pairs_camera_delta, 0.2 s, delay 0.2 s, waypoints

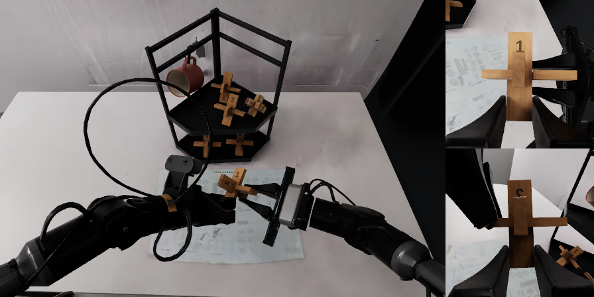R 55 100 539, -89 -23 40, 36 -88 30, 24. L 5 108 507, 70 2 71, 71 4 -70, 24. Camera 715, -1 -57 -82

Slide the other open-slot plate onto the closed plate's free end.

R: position x=+0 y=+1 z=+0 rotation rx=-0.3 ry=-0.2 rz=-0.4 grip=-12 | L: position x=+1 y=+1 z=+2 grip=+39
